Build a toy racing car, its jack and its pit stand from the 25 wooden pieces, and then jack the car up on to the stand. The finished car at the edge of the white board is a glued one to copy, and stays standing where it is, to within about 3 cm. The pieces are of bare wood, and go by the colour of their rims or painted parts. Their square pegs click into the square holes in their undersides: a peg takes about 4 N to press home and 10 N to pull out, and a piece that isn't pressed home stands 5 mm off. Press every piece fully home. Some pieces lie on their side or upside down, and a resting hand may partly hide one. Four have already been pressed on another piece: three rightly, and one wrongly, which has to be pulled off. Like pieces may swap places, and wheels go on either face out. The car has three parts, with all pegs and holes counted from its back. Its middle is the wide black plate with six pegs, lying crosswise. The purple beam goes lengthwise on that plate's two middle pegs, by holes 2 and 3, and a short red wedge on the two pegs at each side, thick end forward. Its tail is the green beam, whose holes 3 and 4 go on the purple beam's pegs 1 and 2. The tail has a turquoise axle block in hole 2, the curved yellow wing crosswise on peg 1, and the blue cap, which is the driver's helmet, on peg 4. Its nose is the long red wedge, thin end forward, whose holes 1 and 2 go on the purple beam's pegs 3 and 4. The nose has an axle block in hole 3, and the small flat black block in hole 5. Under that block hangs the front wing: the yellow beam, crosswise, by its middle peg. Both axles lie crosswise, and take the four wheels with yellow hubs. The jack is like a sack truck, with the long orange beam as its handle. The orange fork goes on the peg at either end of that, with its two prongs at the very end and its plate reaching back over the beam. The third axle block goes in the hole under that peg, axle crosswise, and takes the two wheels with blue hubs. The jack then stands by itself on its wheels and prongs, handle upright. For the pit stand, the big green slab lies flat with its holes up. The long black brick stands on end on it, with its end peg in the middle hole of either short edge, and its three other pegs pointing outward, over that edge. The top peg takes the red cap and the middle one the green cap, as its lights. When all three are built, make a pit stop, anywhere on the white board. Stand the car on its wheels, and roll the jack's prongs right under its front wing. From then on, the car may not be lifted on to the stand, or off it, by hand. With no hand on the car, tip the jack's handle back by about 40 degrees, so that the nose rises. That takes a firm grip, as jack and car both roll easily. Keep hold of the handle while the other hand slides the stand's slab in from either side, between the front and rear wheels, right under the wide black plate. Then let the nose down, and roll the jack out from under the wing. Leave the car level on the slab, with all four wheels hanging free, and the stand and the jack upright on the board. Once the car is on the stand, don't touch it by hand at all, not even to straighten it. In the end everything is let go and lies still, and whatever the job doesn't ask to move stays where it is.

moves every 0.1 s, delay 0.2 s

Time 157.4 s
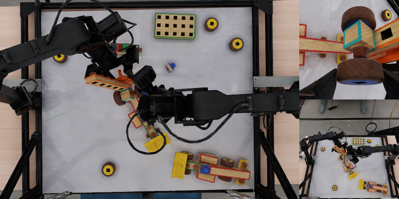C589 R493668260445579525456446572051 L481675267546570446411536471052

R497502499
R498502499
R497502499
R496501499
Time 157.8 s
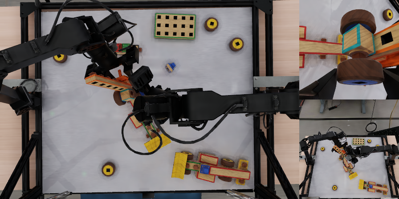C589 R491669259446581525455448572051 L481675267546570446411536471052

R496502499
R498502499
hold
hold
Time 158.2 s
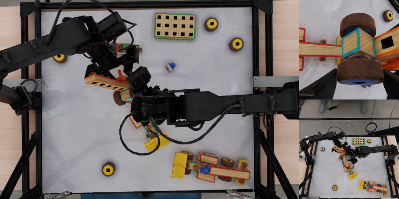C589 R490669259446581525455448572051 L481675267546570446411536471052

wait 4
R497501499
R494503498499500500490
R491504497
R489504495
R492503496
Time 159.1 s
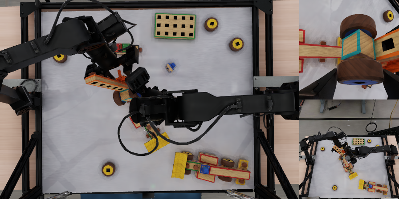C589 R488670259447581525455448573051 L481675267546571446411536471052

R496501498
R503499502 L501498500
R508497504 L502498500
R505497502 L502498501
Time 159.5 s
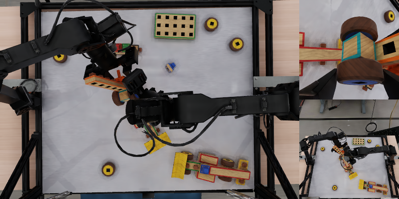C589 R488671258447581526455448573051 L480676266545571446411535472052

hold
hold
hold
hold
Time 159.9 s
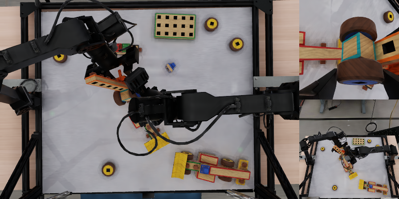C589 R488670258446581524456448573051 L481675266546570446411536471052

R500500500500500500514
R500500500500500500511 L500499499
R505493498500500500510
R511486495
R516478493
